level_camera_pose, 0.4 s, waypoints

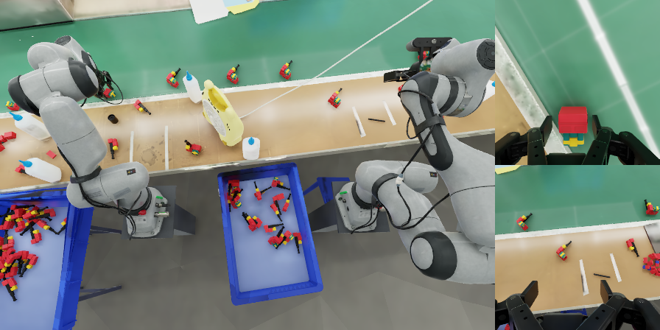R 538 769 583, -2 88 48, 100 1 3, 89. L -738 1159 792, 1 100 -1, 35 1 94, 61. Camera 1179, 0 95 32, 100 0 0
R634692396498588548600501503089 L315790448501600499535501594061

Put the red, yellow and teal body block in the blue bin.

L315790449500600500535500594060
